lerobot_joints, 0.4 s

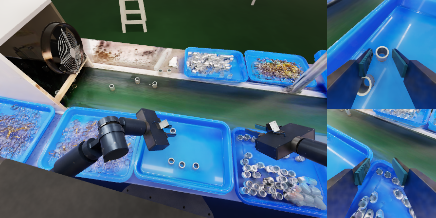R joints 132 -43 17 122 25 -54 -138, 497 -265 110, 56 43 -71, 61 -80 0, 43. L joints -82 -98 148 -117 11 74 1, 437 53 43, 41 -57 -72, -81 -59 1, 37. Torso joints 546. Base. Head 14 57. Camera 152 21 675, 52 12 -85, 25 -97 1
{"right_j1.pos": 132.4, "right_j2.pos": -42.9, "right_j3.pos": 17.4, "right_j4.pos": 122.4, "right_j5.pos": 25.3, "right_j6.pos": -53.6, "right_j7.pos": -137.6, "right_grip.pos": 47, "left_j1.pos": -81.7, "left_j2.pos": -97.5, "left_j3.pos": 148.3, "left_j4.pos": -117.3, "left_j5.pos": 11.0, "left_j6.pos": 74.5, "left_j7.pos": 1.5, "left_grip.pos": 41, "t1.pos": 545.6, "forward.pos": 0.0, "left.pos": 0.0, "turn_left.pos": 0.0, "pan.pos": 14.3, "tilt.pos": 57.3}

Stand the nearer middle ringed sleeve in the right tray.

{"right_j1.pos": 132.4, "right_j2.pos": -42.9, "right_j3.pos": 17.4, "right_j4.pos": 122.4, "right_j5.pos": 25.3, "right_j6.pos": -53.6, "right_j7.pos": -137.6, "right_grip.pos": 47, "left_j1.pos": -81.5, "left_j2.pos": -100.1, "left_j3.pos": 148.2, "left_j4.pos": -124.5, "left_j5.pos": 12.9, "left_j6.pos": 82.4, "left_j7.pos": 2.7, "left_grip.pos": 40, "t1.pos": 545.6, "forward.pos": 0.0, "left.pos": 0.0, "turn_left.pos": 0.0, "pan.pos": 14.2, "tilt.pos": 57.2}
